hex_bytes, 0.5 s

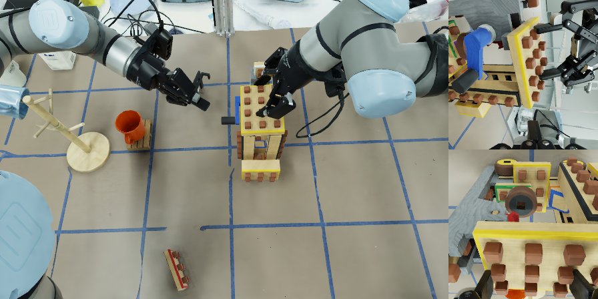R 52 554 378, -51 86 4, -1 5 -100, 77. L -74 533 354, 84 34 -42, 30 -94 -16, 0. Camera 802, -5 91 42, 100 5 0

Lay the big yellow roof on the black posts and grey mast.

817804826800800800947800800800800800800FFF
